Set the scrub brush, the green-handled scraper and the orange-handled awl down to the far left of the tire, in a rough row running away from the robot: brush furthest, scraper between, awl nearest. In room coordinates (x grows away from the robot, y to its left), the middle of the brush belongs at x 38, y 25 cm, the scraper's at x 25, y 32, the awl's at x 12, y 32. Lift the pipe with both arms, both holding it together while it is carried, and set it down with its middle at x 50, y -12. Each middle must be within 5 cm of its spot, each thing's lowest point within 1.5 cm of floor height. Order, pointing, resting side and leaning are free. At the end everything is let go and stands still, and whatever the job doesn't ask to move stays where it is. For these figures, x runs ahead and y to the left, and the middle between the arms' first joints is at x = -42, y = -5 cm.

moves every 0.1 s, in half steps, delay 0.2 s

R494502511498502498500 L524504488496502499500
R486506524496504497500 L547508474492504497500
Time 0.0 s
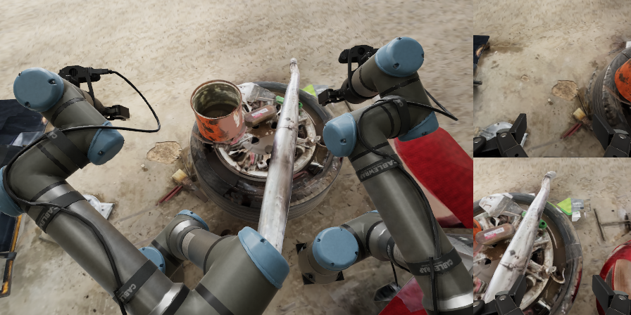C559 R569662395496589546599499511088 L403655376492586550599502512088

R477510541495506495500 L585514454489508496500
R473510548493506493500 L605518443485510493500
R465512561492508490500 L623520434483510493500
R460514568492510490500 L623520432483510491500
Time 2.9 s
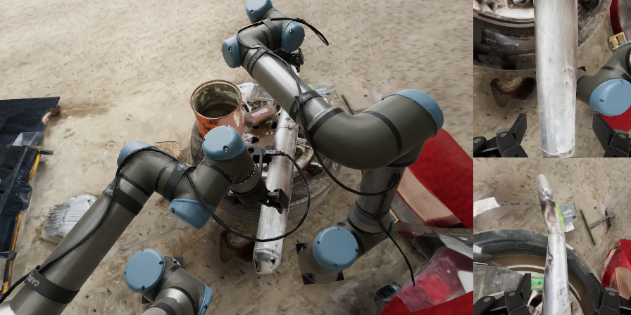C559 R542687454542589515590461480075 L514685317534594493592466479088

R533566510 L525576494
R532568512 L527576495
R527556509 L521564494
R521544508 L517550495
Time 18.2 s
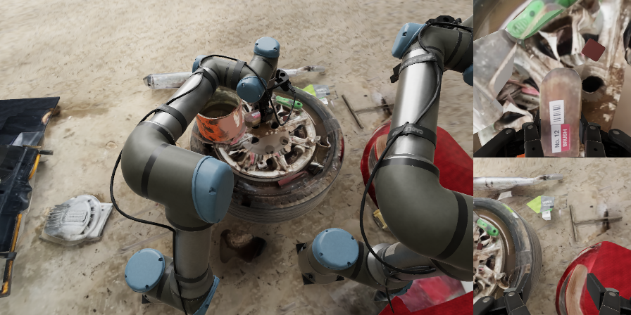C559 R623661416483593533598513513076 L515712422500600500544500410047

L500502500500500500460
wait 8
L502486498
L504468499
L508436501
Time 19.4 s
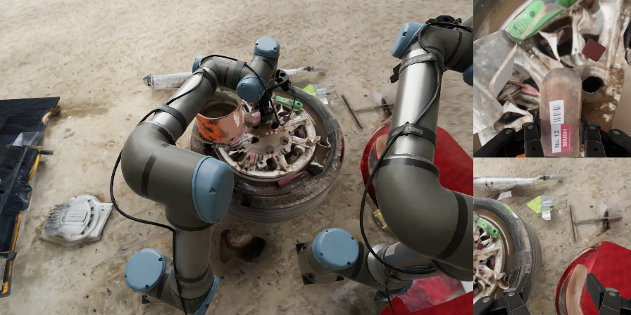C559 R623661416483593533598513513076 L515712422500600500544500410047

L510414502
L512382502
L512364502
L494354511
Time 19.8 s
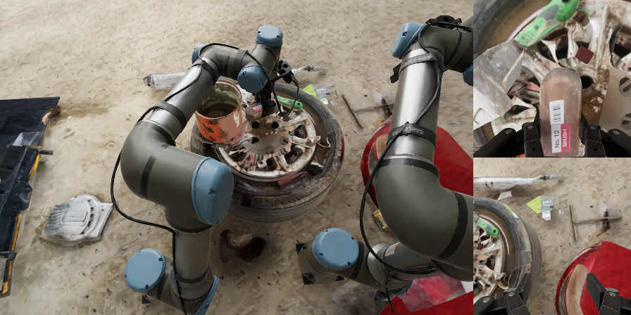C559 R623661416483593533598513513076 L516700422500600500544500410047

L476364520502504500490
L434392539504510501490
L408416553504514503490
L380454560504514503490
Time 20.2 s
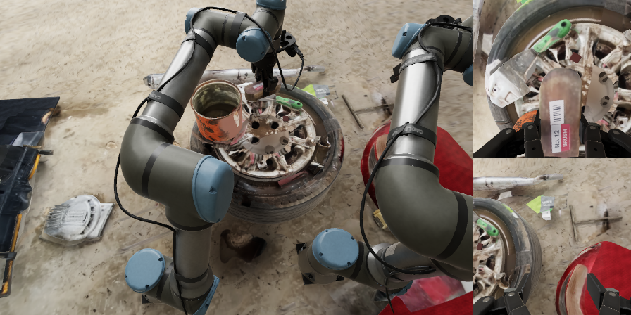C559 R623661416483593533598513513076 L514674425500600501543501410047

L375470564506516501490
L367492564506516501490
L367490564508516501490
L367502562506516501490
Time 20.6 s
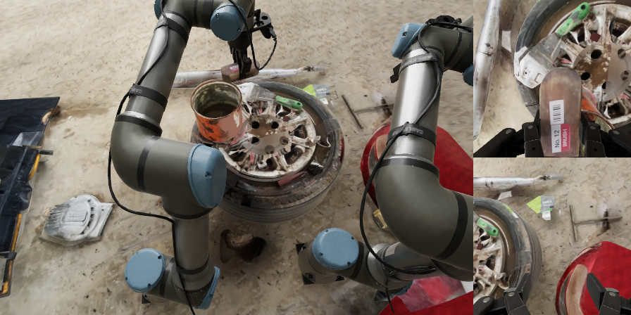C559 R623661416483593533598513513076 L493666436499600504534504406047

L369508563504516501490
L372522561502516502490
L373534563502516502490
L376546562500516502490
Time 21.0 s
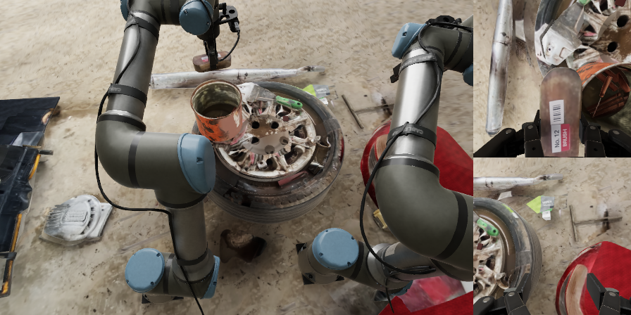C559 R623661416483593533598513513076 L469666447499600507524507403047

L378556560498516500490
L383566557496514501490
L385570555498514502490
L389582554496514501490
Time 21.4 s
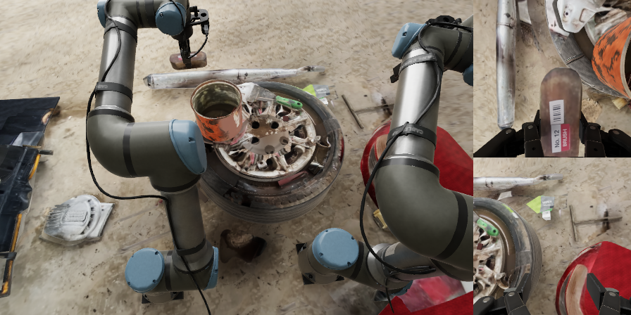C559 R623661416483593533598513513076 L446675458499600507514507401047

L391584552496514499490
L396592549494514499490
L398594547494514499490
L407604545494512501490
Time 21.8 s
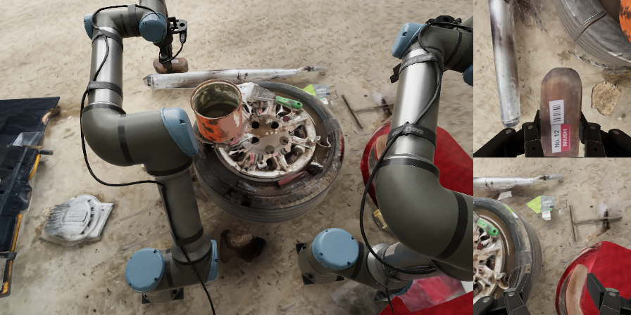C559 R623661416483593533598513513076 L426689468499600505505505400047

L416612542496510499490
L429622534496508499490
L438630528496508499490
L454638520498506500490
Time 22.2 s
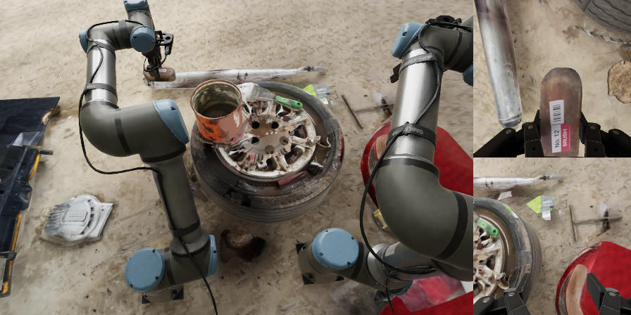C559 R623661416483593533598513513076 L410709476500600502497502400047

L463642516498504500490
L478644508
L489646504
L496624499
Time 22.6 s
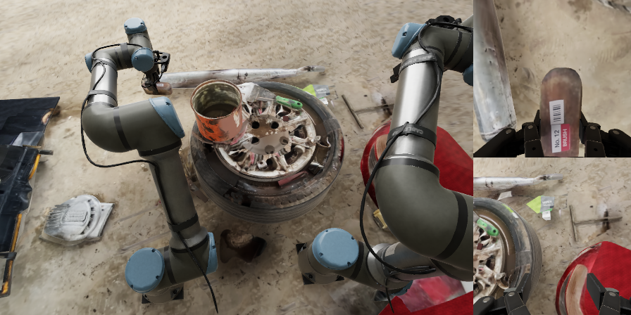C559 R623661416483593533598513513076 L401733480500600500494500400047

L496602499
L498570500
L498554498
L498528498
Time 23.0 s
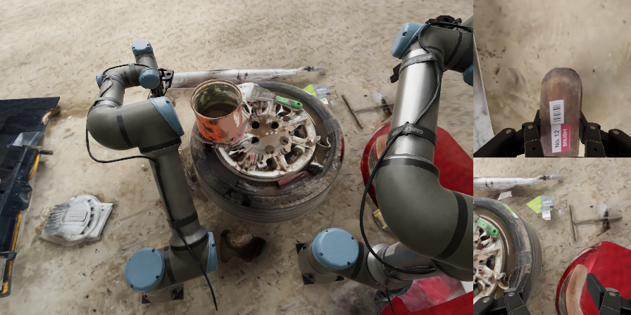C559 R623661416483593533598513513076 L401755480500600500494500400047

L498514498
hold
hold
L498502500500502502518
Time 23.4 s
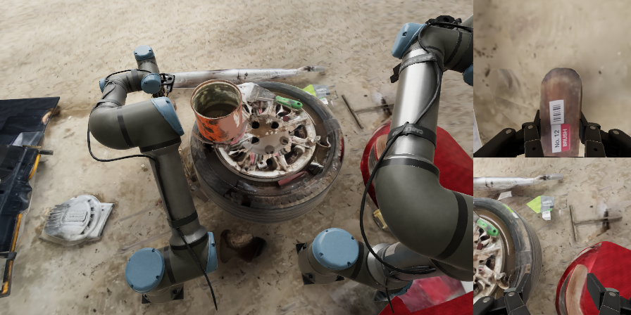C559 R623661416483593533598513513076 L401759480500600500494500400047

L500500500500502502518
L500500500500500500518
L504500501500500500512
hold
